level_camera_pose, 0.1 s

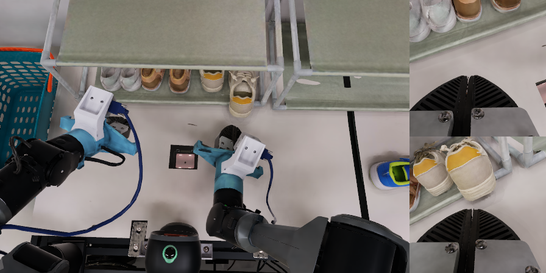R 69 652 206, 10 47 88, 89 36 -29, 0. L -188 620 216, 22 81 55, 93 0 -37, 0. Camera 846, 0 96 29, 100 0 0
R517663302510547588589536471000 L453655304522581555593500463000

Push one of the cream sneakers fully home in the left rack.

R519662302516544589589534468000
